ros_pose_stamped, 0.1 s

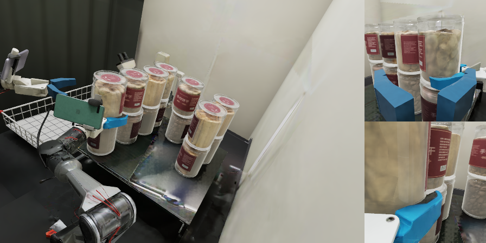R 315 -99 340, 97 24 -2, 24 -97 2, 110. L 263 39 393, 55 -83 12, -83 -55 -1, 120. Camera -252 -529 800, 84 21 -51, 39 -87 29
right_pose: {position: {x: 0.3152, y: -0.0985, z: 0.3396}, orientation: {x: -0.709, y: -0.092, z: -0.695, w: 0.077}}
right_gripper: {position: 0.1102}
left_pose: {position: {x: 0.2632, y: 0.0385, z: 0.3926}, orientation: {x: 0.584, y: -0.315, z: 0.661, w: 0.351}}
left_gripper: {position: 0.1202}

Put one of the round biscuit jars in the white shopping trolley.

right_pose: {position: {x: 0.3154, y: -0.0523, z: 0.3457}, orientation: {x: -0.705, y: -0.100, z: -0.694, w: 0.105}}
right_gripper: {position: 0.0849}
left_pose: {position: {x: 0.2837, y: 0.0244, z: 0.3936}, orientation: {x: 0.583, y: -0.317, z: 0.660, w: 0.352}}
